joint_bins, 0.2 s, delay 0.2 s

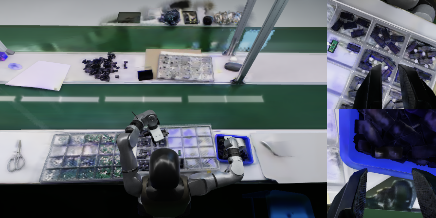R joints -40 -84 32 16 21 81 67, 198 -377 64, -2 1 -100, 11 -99 -1, 41. L joints -136 35 -144 24 -84 -49 -92, 221 38 196, -47 -19 -86, -39 92 1, 15. Camera -132 20 1086, 54 -2 -84, -1 -100 1

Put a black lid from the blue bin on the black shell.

128 128 128 128 128 128 128 126 127 126 125 129 125 126 127 44
